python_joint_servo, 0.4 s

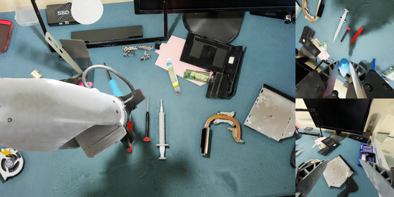R joints -15 22 -21 -111 71 0 19, 350 -400 155, 74 32 -59, 38 -93 -2, 78. L joints 140 72 -123 -129 -30 26 -18, 340 59 145, 33 -13 -93, -50 81 -30, 25. Camera 152 -7 958, 25 1 -97, 2 -100 0
right.servo_j([-0.265, 0.381, -0.361, -1.930, 1.236, -0.007, 0.333])
right.gripper.move(0.078)
left.servo_j([2.440, 1.258, -2.140, -2.247, -0.531, 0.460, -0.320])
left.gripper.move(0.025)

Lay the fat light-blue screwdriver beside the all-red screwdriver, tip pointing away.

left.servo_j([2.726, 1.714, -1.999, -2.388, -0.280, 0.972, -0.201])
left.gripper.move(0.000)
